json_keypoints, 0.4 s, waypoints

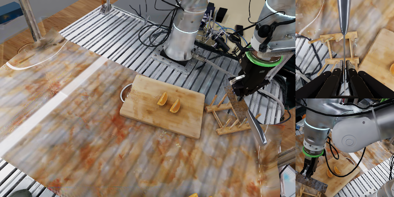R 302 328 194, -10 13 -99, 59 -79 -17, 5. Camera 853 200 693, -57 -22 -79, -49 86 12
{"arm": {"points": [313.9, 312.3, 312.0, 294.5, 337.9, 195.7, 309.1, 318.6, 191.6]}}

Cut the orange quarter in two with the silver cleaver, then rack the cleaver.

{"arm": {"points": [313.0, 313.1, 295.7, 294.6, 336.9, 179.1, 306.8, 320.8, 175.7]}}
